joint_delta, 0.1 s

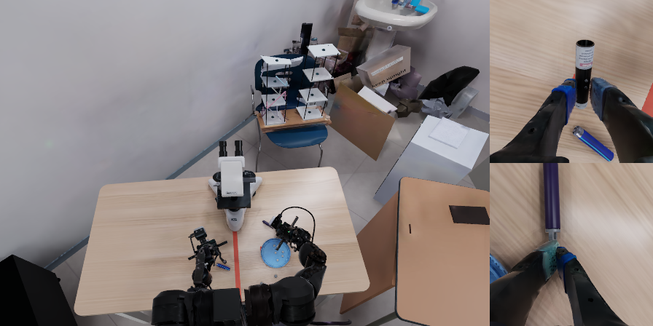R joints 38 29 -69 26 25 24 8, 367 -199 13, 51 33 -79, 74 -65 20, 0. L joints -2 5 7 82 -6 23 53, 301 104 51, 45 1 -89, 29 -95 14, 12. Camera -114 -37 1285, 56 -3 -83, -9 -100 -2

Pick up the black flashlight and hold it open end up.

R501499497496496501503500 L551440589538471499413488
